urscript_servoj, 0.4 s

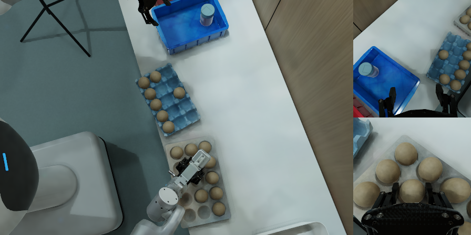R joints 60 38 -86 -79 78 32 -11, 561 -99 48, 53 36 -77, 57 -82 0, 43. L joints -59 54 40 -64 -17 42 -70, 582 363 262, 46 -45 -77, -71 -71 0, 71. Camera 470 -191 1230, 7 22 -97, 96 -29 0
servoj([1.0517, 0.6571, -1.4972, -1.3853, 1.3609, 0.5573, -0.1855]) # right
rq_move(101) # right
servoj([-1.0274, 0.9457, 0.6954, -1.1100, -0.2971, 0.7269, -1.2202]) # left
rq_move(0) # left

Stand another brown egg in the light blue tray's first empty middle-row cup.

servoj([1.0621, 0.6656, -1.4904, -1.4048, 1.3731, 0.5752, -0.1953]) # right
rq_move(132) # right
